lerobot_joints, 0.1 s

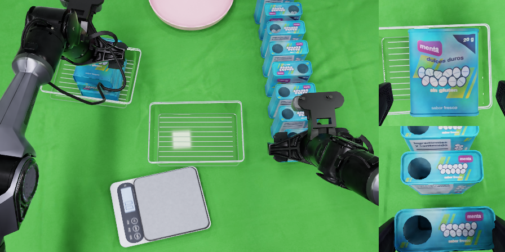R joints 26 90 -39 -45 22 65, 321 -216 101, 50 -2 -86, -2 -100 1, 81. L joints -12 128 -110 -1 57 1, 518 181 134, 33 -8 -94, -26 -97 -1, 99. Camera 12 29 948, 38 -3 -92, -8 -100 0
{"right_j1.pos": 25.7, "right_j2.pos": 90.5, "right_j3.pos": -39.1, "right_j4.pos": -44.9, "right_j5.pos": 22.1, "right_j6.pos": 64.9, "right_grip.pos": 81, "left_j1.pos": -11.7, "left_j2.pos": 127.9, "left_j3.pos": -110.5, "left_j4.pos": -0.9, "left_j5.pos": 57.3, "left_j6.pos": 0.9, "left_grip.pos": 99}

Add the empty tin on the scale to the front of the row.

{"right_j1.pos": 25.5, "right_j2.pos": 91.0, "right_j3.pos": -39.0, "right_j4.pos": -45.8, "right_j5.pos": 21.5, "right_j6.pos": 66.0, "right_grip.pos": 74, "left_j1.pos": -11.8, "left_j2.pos": 128.8, "left_j3.pos": -110.6, "left_j4.pos": -0.9, "left_j5.pos": 56.4, "left_j6.pos": 0.9, "left_grip.pos": 100}
